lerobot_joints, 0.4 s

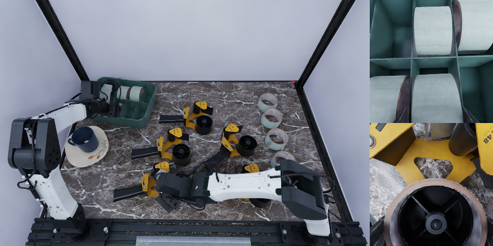R joints 82 120 85 -25 14 22, 132 91 60, 32 43 -84, 81 -59 0, 87. L joints -4 111 75 -15 6 8, 495 364 87, 62 -13 -78, -20 -98 0, 56. Camera -121 12 860, 57 3 -82, 2 -100 -2
{"right_j1.pos": 81.7, "right_j2.pos": 119.8, "right_j3.pos": 84.8, "right_j4.pos": -25.5, "right_j5.pos": 13.6, "right_j6.pos": 21.7, "right_grip.pos": 92, "left_j1.pos": -3.8, "left_j2.pos": 110.7, "left_j3.pos": 74.6, "left_j4.pos": -15.3, "left_j5.pos": 6.2, "left_j6.pos": 8.3, "left_grip.pos": 59}

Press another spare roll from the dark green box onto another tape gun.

{"right_j1.pos": 81.0, "right_j2.pos": 121.6, "right_j3.pos": 83.2, "right_j4.pos": -22.2, "right_j5.pos": 11.8, "right_j6.pos": 21.4, "right_grip.pos": 72, "left_j1.pos": -3.9, "left_j2.pos": 110.8, "left_j3.pos": 74.6, "left_j4.pos": -13.5, "left_j5.pos": 6.5, "left_j6.pos": 7.9, "left_grip.pos": 59}
